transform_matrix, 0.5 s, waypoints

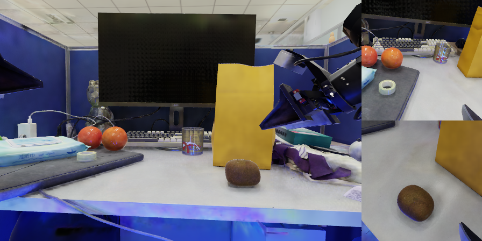R 290 -202 131, 65 53 -55, 61 -79 -5, 89. L 232 228 185, 93 -37 -5, -36 -92 16, 89. Camera -56 -20 158, 100 0 -6, 0 -100 1
right matrix: 0.462 0.609 0.645 0.290 0.302 -0.792 0.530 -0.202 0.834 -0.050 -0.550 0.131; gripper: 0.089
left matrix: 0.102 -0.357 0.929 0.232 0.127 -0.921 -0.368 0.228 0.987 0.156 -0.048 0.185; gripper: 0.089

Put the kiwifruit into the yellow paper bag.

right matrix: 0.524 0.751 0.402 0.314 0.580 -0.660 0.478 -0.180 0.624 -0.017 -0.781 0.080
